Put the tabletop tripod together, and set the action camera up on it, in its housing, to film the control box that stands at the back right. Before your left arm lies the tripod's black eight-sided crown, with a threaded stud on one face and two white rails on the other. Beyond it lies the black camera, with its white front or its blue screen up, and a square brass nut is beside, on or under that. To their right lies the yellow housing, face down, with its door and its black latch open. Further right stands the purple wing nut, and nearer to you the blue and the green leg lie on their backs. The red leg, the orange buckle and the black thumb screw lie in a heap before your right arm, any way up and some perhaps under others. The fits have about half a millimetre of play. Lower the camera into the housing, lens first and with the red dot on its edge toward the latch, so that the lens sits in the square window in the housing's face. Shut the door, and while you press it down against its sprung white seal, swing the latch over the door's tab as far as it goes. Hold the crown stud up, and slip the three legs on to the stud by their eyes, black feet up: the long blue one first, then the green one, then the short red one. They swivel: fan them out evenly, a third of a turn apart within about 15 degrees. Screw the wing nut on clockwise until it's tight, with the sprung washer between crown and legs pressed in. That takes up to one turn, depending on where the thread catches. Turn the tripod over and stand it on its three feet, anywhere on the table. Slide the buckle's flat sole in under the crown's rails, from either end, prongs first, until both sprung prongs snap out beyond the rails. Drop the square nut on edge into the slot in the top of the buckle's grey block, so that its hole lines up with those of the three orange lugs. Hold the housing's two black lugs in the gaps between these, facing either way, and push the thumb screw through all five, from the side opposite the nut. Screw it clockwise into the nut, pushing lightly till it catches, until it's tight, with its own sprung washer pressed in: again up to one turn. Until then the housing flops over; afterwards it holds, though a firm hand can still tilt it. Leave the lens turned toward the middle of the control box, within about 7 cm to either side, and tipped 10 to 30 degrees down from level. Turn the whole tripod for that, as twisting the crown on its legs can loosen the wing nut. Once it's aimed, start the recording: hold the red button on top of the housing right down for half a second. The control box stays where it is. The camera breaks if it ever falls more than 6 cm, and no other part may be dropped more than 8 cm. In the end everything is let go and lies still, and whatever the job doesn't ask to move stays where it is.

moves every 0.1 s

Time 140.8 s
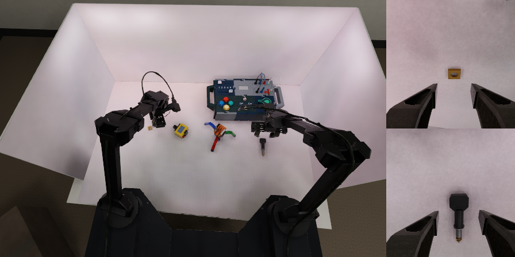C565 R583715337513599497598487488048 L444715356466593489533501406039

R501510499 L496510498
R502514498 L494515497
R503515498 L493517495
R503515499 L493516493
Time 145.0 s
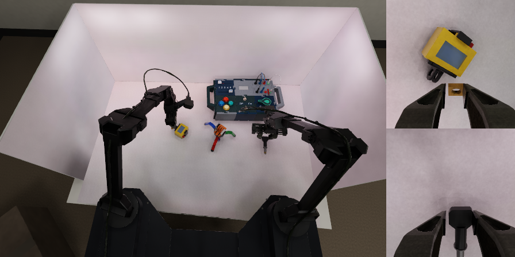C565 R585719336513599496598486487029 L475710349515593465502465406019

L580467496495516460490
L579463496496517459490
L576458496498517458490
L574455495500517456490
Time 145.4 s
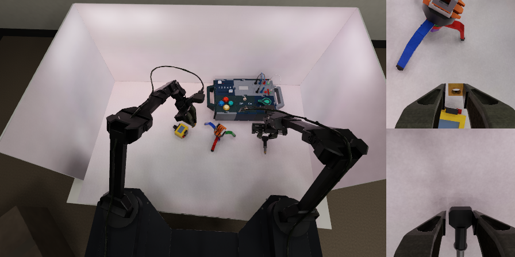C565 R585718336513599496598486488029 L500699346548574453465467412019

L568452495502515455490
L563450495503514454490
L551462496504511461490
L540475497504508469490
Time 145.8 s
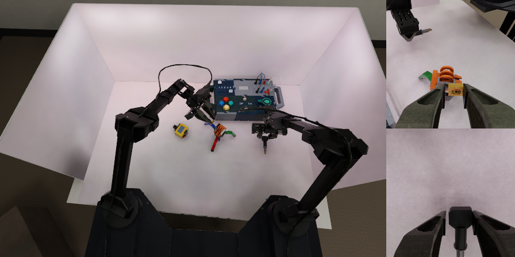C565 R585718336513599496598486488029 L519686344570545444441492420019

L526492498502505481490
L515503498501503491490
L509501499501501496490
L506496500502501497490
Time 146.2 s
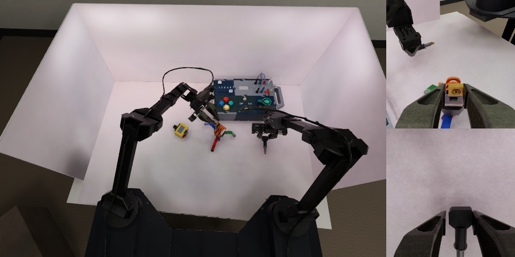C565 R585718336513599496598486488029 L522688343573537443439498421019

L506494500502501497490
L506494500502501497490
L506494500
L506493500
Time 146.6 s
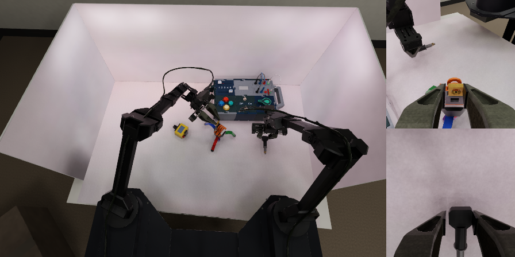C565 R585718336513599496598486488029 L523688344573537443439499421019

L504494500
L503496499
L501497500
L501498500
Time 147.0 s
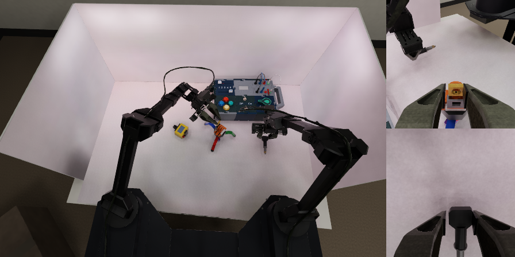C565 R585718336513599496598486488029 L524687343573536442438500421019

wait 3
L500502500
L500504500501499500490
L500506500
L499508498
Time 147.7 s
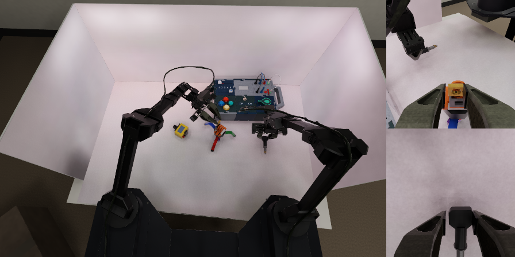C565 R585718336513599496598486488029 L524687344574537444438502421019

L499507497
L498506497
L498506497
L499505497
L499505497
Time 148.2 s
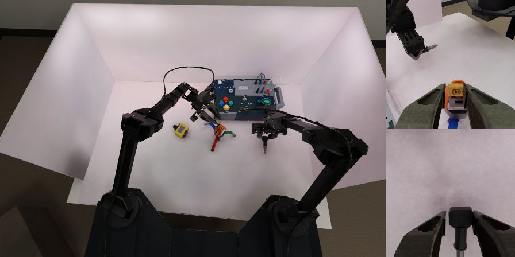C565 R585718336513599496598486488029 L524688344574537444439503421019

L499505497
L499504498
L499503498
L499502499
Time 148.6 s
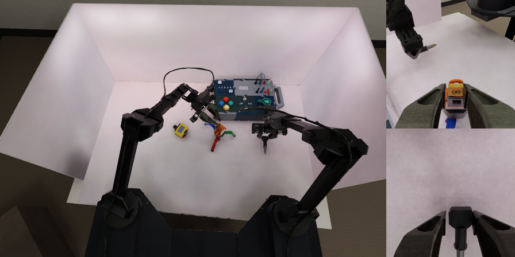C565 R585718336513599496598486488029 L524688343574537443439502421019

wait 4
L500501500
L500501500
L501502499
L501503499
L501504499
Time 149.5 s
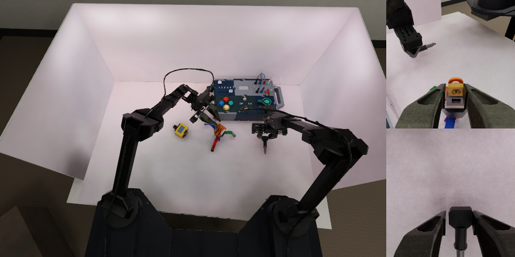C565 R585718336513599496598486488029 L524689343574537443439501421019

L501505499
L501504499
L501504499
L500503500
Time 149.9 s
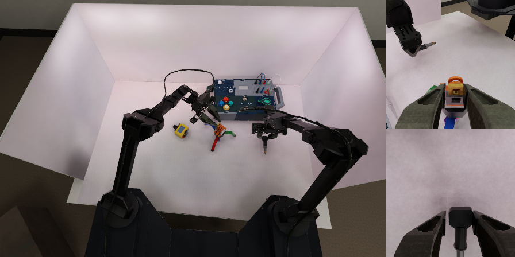C565 R585718336513599496598486488029 L524691343574536443439501421019

hold
hold
hold
hold
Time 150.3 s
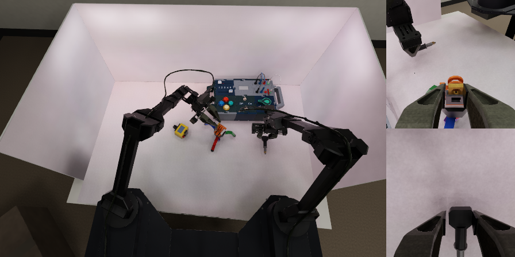C565 R585718336513599496598486488029 L524691343574536443439501421019

L500500500501500500514
L501499500501500500512
L500500499500500500508
hold
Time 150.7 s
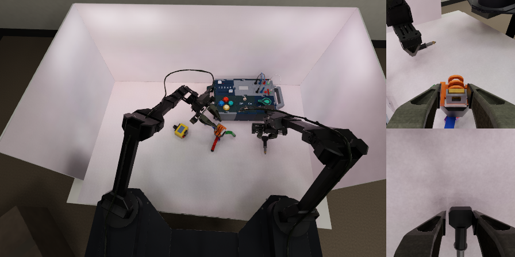C565 R585718336513599496598486488029 L524691343574537444439501421029

hold
hold
L495495504
L489492508
L484484512499498502500
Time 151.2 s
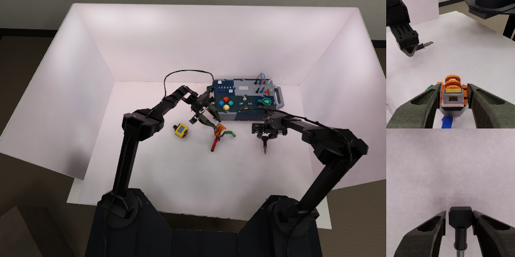C565 R585718336513599496598486488029 L523691342573536442438500422029

L480476517498497504500
L482481513492492514539
L486490507487488523539
L489501501484484529526
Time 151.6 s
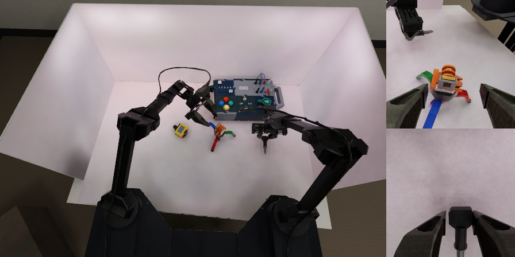C565 R585718336513599496598486488029 L517689345570544444449475417064

L488508498482481532507
L487510497482479533500
L487511497483479533500
L486511498484477532500
